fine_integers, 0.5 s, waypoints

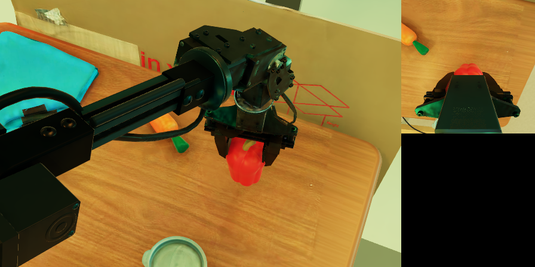R 350 -134 89, 0 0 -100, 15 -99 0, 41. Camera 42 -206 588, 51 21 -83, 38 -92 0
35016,-13394,8867,31300,2355,46,4106

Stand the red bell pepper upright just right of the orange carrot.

40692,-8908,8301,31220,3416,80,2784
